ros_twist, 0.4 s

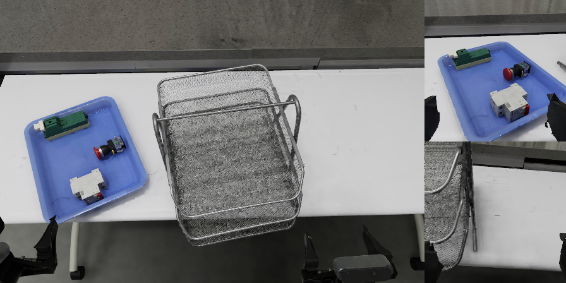R 174 -285 142, 96 2 -28, 4 -100 8, 100. L 190 280 178, 95 -3 -30, -5 -100 -4, 88. Camera 10 -53 751, 53 0 -85, -1 -100 0

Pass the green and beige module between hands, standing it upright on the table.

right_twist: {linear: {x: 0.000, y: 0.000, z: 0.000}, angular: {x: 0.00, y: 0.00, z: 0.00}}
right_gripper: {position: 0.100}
left_twist: {linear: {x: 0.204, y: 0.053, z: 0.009}, angular: {x: -0.18, y: 0.79, z: 0.41}}
left_gripper: {position: 0.088}
